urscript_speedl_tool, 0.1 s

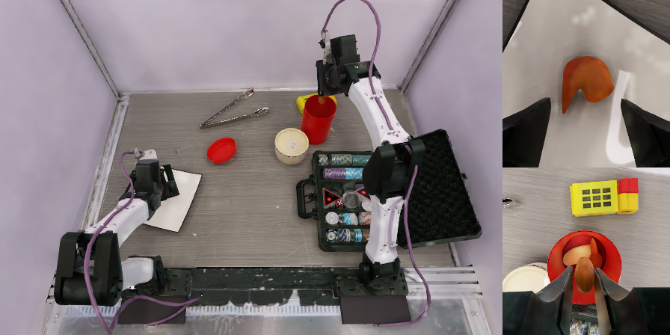R 207 743 709, -13 70 70, 98 0 18, 19. L -321 919 452, -20 72 66, 96 1 29, 69. Camera 971, -2 87 50, 100 3 0

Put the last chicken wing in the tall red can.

speedl(in_tool([-0.072, 0.003, 0.153, -0.01, -0.09, -0.01]), a=5) # right
rq_move(255) # right
speedl(in_tool([-0.037, 0.003, 0.033, 0.00, 0.00, -0.04]), a=5) # left
rq_move(52) # left
